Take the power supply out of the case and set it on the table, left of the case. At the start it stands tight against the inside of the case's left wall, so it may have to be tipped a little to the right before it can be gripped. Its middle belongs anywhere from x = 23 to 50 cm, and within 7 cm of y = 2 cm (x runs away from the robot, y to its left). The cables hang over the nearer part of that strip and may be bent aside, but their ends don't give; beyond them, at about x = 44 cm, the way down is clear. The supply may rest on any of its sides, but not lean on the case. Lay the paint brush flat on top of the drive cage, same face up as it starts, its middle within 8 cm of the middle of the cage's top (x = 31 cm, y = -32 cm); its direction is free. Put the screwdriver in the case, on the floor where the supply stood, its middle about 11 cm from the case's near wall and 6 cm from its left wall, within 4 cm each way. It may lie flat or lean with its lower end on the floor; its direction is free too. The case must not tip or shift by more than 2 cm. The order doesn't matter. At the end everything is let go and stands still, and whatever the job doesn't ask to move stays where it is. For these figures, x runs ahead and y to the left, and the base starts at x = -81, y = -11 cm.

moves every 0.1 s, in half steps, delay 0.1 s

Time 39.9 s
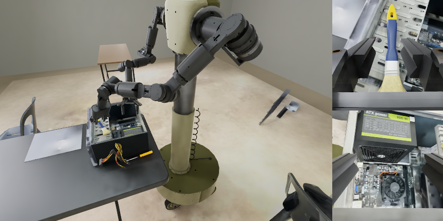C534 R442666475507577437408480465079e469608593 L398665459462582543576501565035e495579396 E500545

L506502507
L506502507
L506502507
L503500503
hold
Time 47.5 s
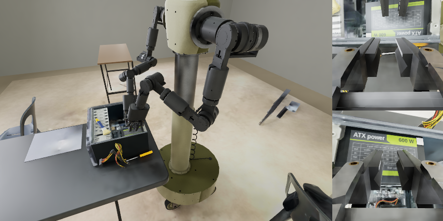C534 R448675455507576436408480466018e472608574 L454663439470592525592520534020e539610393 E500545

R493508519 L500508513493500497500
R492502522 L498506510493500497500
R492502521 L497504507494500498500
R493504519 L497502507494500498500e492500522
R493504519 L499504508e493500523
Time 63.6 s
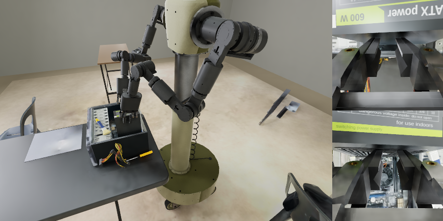C534 R435654471498588452408480467019e460603574 L444652445472594519592520533020e523604400 E500545

R495470490 L490476505506502502500e488492481
R495468490502500501500 L490474505507502503500e488490476
R495466490504500501500 L490474505507500505500
R493466489 L490474505505500504500
R494468487502500501500 L490474505506502502500
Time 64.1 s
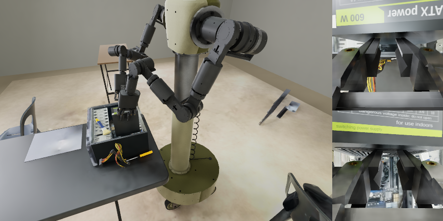C534 R433647471497590456408481467019e456600568 L442646444471593523592521534020e521603396 E500545

R495470490 L490476505506502502500
R495468490502500501500 L490474505507500503500e489488479
R495470490 L490474505507500503500e488488476
R496468488501500503500 L488472504506502502500
R495468490503500503500 L490472505506502502500
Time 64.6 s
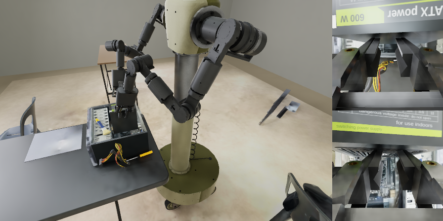C534 R431641470495591460408481466019e452596563 L440641443470591527592520534020e518600393 E500545

R493468489 L490472505507500505500
R495470490502500501500 L490476505507500503500
R499482491 L493486506e490490486
R503490493 L497492507e494492487
R505494493 L496494509
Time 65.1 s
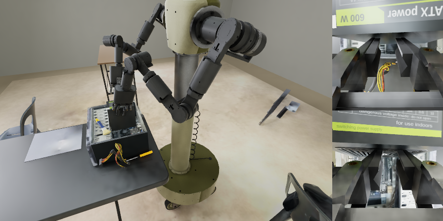C534 R429636469494592462408480466019e450592559 L439637443469590530592520535020e517599391 E500545

R503496493 L496494509
R503496493 L497494507
R503494493 L497494507
R503494493 L499496508
R505496493 L498496510
R504496495 L496494509
R502494494 L496494509
R503494493 L497494507
R503496493 L497494507
R503496493 L498496510
R505494493 L496496509 B503504501
R504494495 L496494509 B506508503
R502496494 L499494508 B509511503
R503496493 L497494507 B511514504
R503494493 L496496509 B512515504
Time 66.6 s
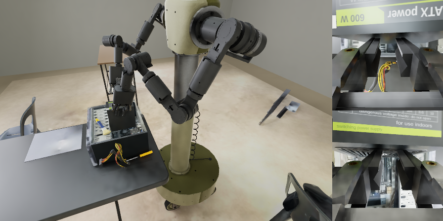C534 R429636467494592462408480466019e449592557 L438637440469590530592520535020e516599388 E500545

R503494493 L498496510 B512516504
R503496493 L497494507 B512516504
R505496493 L497494507 B512516504
R505494493 L498494510 B512515504
R502494494 L498494510 B512515504
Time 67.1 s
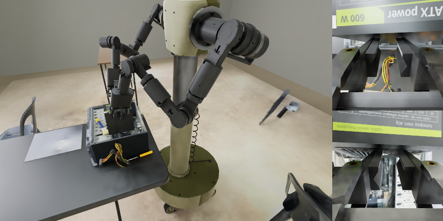C534 R427636459495592462409480465019e447592550 L437637433469590529591520536020e516599382 E500545

R502496494 L497496507 B512515504
R503496493 L497496507 B512515504
R503494493 L496494509 B512516503
R505494493 L496494509 B511516504
R505496493 L497496507 B511516504
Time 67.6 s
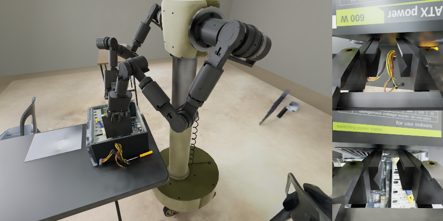C534 R426636452495592462409480464019e445592543 L436637426468590529591520537020e515599375 E500545

R503496493 L499494508 B511515504
R502494494 L498494510 B512515504
R503494493 L496496509 B512515504
R503496493 L496496509 B512515504
R503496493 L497494507 B512516504
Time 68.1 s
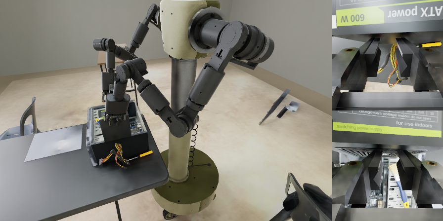C534 R425636445495593462409480463019e443592536 L435637419468590529590520538020e515599369 E500545

R503494493 L497494507 B512516504
R504494495 L498494510 B512516503
R504496495 L498494510 B512515504
R503496493 L497496507 B512515504
R503494493 L497496507 B511515504
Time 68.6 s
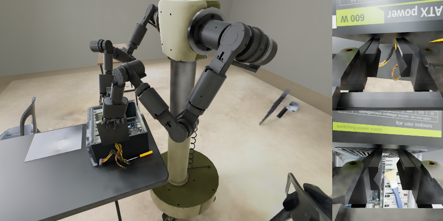C534 R424636438496592462410480462019e441592529 L434637412468590528590520538020e514599363 E500545

R503494493 L496494509 B511515504
R503496493 L496494509 B511516504
R505496493 L499496508 B512516504
R505494493 L499496508 B512516504
R502494494 L496494509 B512515504
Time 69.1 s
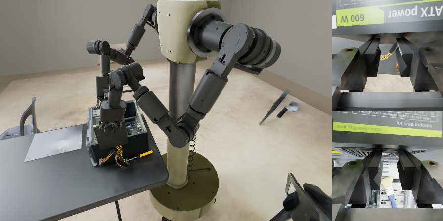C534 R423636431496592462410480461019e439592522 L434637405468590528590520539020e514599357 E500545

R502496494 L496494509 B512515504
R505496493 L497494507 B512515504
R503494493 L497496507 B512515504
R503494493 L496496509 B512516503
R503496493 L498494510 B512516503
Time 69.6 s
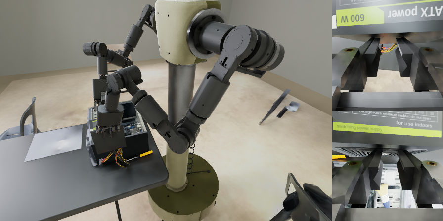C534 R422636424497592462410480460019e437592515 L433637398467590528589520540020e514599350 E500545

R504496495 L499494508 B512516504
R502494495 L497494507 B512515504
R503496493 L496496509 B512515504
R505496494 L496496509 B511515504
R503494493 L496494509 B511515504
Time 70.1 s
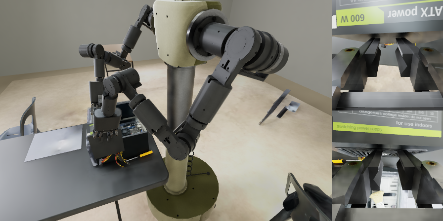C534 R421636417497592462411480460019e435592508 L432637391467590527589520541020e513599344 E500545

R503494493 L498494508 B511515504
R503496493 L497494507 B512515504
R503496493 L496496509 B512515504
R504494495 L498496510 B512516504
R504494495 L497494507 B509512503
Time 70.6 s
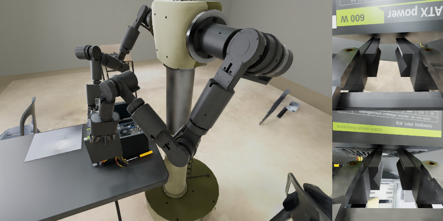C534 R420636410497592462411480459019e434592502 L432637384467590527589520542020e513599338 E500545

R503496493 L497494507 B506508501
R503496493 L498496510 B503504501
R503496493 L498496510
R503494493 L497494507
R503494495 L497494507
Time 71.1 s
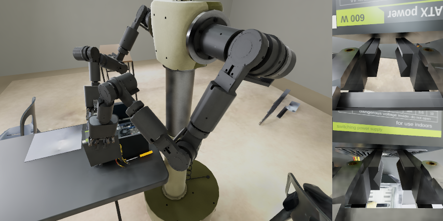C534 R420636407497592462411480458019e433592498 L432637381467590527588520542020e513598336 E500545

R492496489 L484494506
R482496487 L473496501
R476494484 L470494499
R479494483 L471494500
R478494485 L471494500e482480482
R476494484 L469494501e481478480
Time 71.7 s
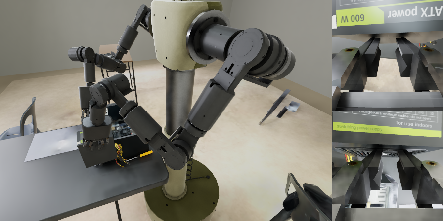C534 R413636405497593462411481458019e431590497 L425637379467590527588520542020e510596335 E500545

R476494484 L470492499
R478494485 L471494500
R479494483 L471494500
R478496485 L470494499
R476494484 L470494499
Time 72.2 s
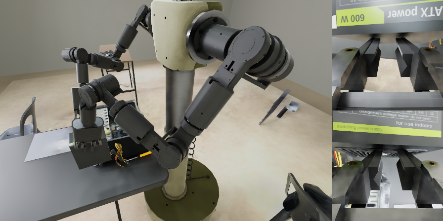C534 R406636402498592462411480458019e428587495 L418637377467590527588520542020e505591332 E500545

R476494484 L470494499e483478485
R478494485 L470492499e481476484
R478494485 L470492499
R476494484 L470494499
R478494485 L471494500
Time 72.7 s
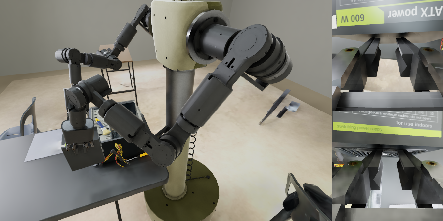C534 R399636400498592462411480458019e426583493 L411637375467590527588520542020e501586330 E500545

R481498484 L474498499
R481504484 L473504501e487480490
R480506486 L471506500e485478489
R478506485 L470504497
R479506483 L472504498
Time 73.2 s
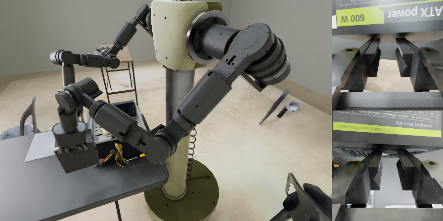C534 R393638398498592462411481458019e424580491 L405640372467590527589520542020e498582329 E500545

R479504483 L473504501
R485502489 L479502503
R494508490 L485508504
R495518491 L488518506e497492492
R497524492 L490522506e498494490
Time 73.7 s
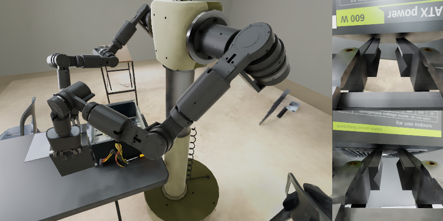C534 R389642396498592462411481458019e424578489 L400644371467590527588520542020e496580330 E500545

R497524492 L489522504
R495522491 L489522504
R495522491 L488522506
R497518492 L490518506
R502518492 L495516506
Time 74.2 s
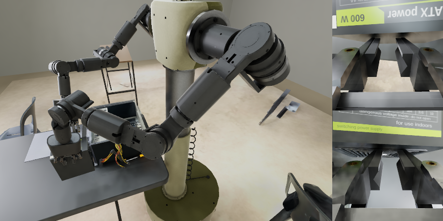C534 R387649396498592462411481458019e424579489 L399650370467590527588520542020e496580330 E500545

R503522493 L497520507
R503522495e497500505 L497524507e501498494
R503522495e496498505 L497524507e501498494
R503522493 L495522506
R503522493 L495522506
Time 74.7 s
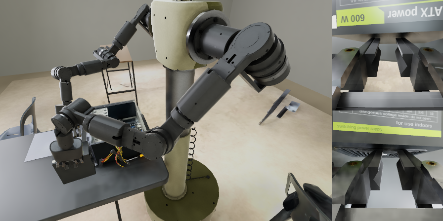C534 R387656396498592462411480458019e425579490 L399658370467590528589520542020e496580330 E500545

R503524493 L497524507
R503516493 L497516507
R503518493 L497518507
R503522495 L497520507
R503524495 L497524507
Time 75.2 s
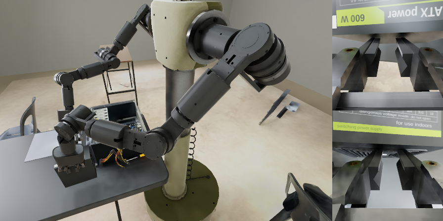C534 R387663396498592462411481458019e426580489 L399664370467590528588520542020e496582332 E500545

R503524493 L497524507
R503522493 L497522507
R505522494 L497522507
R503522495 L497522507
R503518495 L497516507
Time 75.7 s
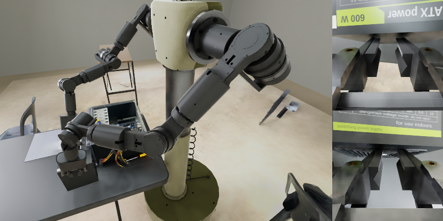C534 R387671396498592462411481458019e427580488 L399672370467590528588520542020e496582334 E500545

R503516493 L497516507
R503520493 L497520507
R503520493 L495520506
R503516495 L495518506
R503516495 L497516507
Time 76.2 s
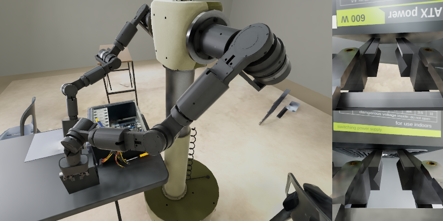C534 R387677396498592461411481458019e428579486 L399678370467590528589520542020e496583336 E500545

R502514492 L496512509
R502510492 L495510506
R503508495 L495508506
R503508495 L495506506
R502508492 L497506507
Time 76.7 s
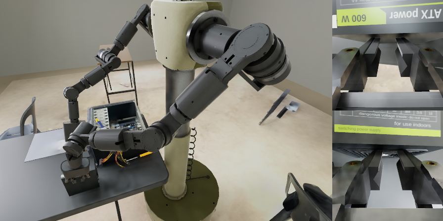C534 R388681396498592461411481458019e428578484 L399682370467590528589519542020e495582338 E500545

R502506492 L497506507
R501502494 L495504506
R503502495 L495502506e495492497
R502502492 L495502506e495492496
R502502492e494480488 L495502506
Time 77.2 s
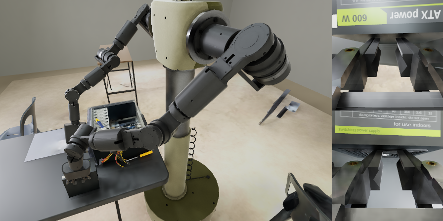C534 R388684396498592461411481458019e427575482 L399685370467590528589519542020e493581339 E500545

R503502495 L495502506
R501500494 L495500506
R501502494 L497500507
R503500493 L497500507
R503500493 L497502507
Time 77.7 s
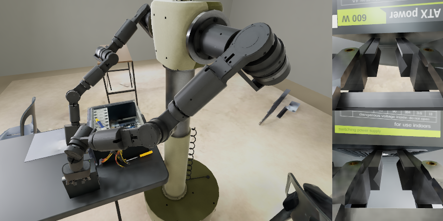C534 R387685396498592461411480458019e427572480 L399686370467590528589520542020e493580340 E500545

R503502493 L497502505
R503502493 L497502505
R503502493 L497502507
R504502495 L497500507
R504502495 L497500507
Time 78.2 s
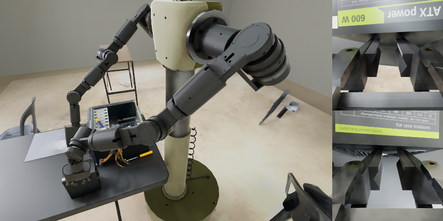C534 R387686396498592461411480458019e427571478 L399687370466590528589520542020e492579341 E500545

R503502493 L497500507
R503500493 L497498507
R503500495 L497500505e494490504
R505498494 L497500505e493486506
R509498495 L497496507
